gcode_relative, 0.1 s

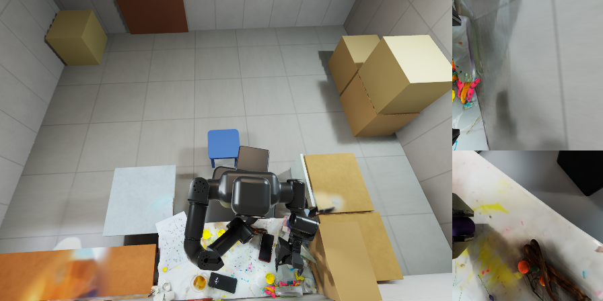R 153 -19 29, 0 0 -100, 71 71 0, 19. L 363 231 209, 82 -11 -57, -14 -99 0, 105. Camera 279 -93 1494, -44 -2 -90, -5 100 0

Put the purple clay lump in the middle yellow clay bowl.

T1 G91 G1 X-0.1 Y0.0 Z9.9 A0.0 B0.0 C0.0 S12.2
